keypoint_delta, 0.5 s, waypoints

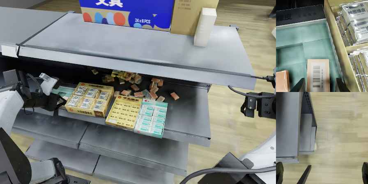R 374 371 275, 14 86 50, 97 -1 -25, 98. L -350 516 446, 28 73 62, 92 -2 -39, 35. Camera 557, 0 72 69, 100 0 0

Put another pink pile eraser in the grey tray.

R500500500 L569457497484441565469440546
